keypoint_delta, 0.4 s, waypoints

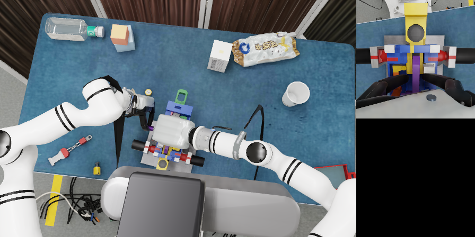R -28 964 137, -4 98 -18, -97 0 26, 20, tips -10 78 128, -8 122 134, -15 88 81, -33 87 76, -52 92 73. L -89 961 179, 18 65 -73, 16 72 68, 13, tips -7 80 135, -5 117 142, 6 89 89, 23 90 84, 42 97 82. Camera 1105, 0 98 21, 100 0 0

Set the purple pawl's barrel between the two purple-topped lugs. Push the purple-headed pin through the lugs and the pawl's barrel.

R503467507506501498494501502t500501500i500499500r500500500 L499500500499492493502507507t500500500i500500500
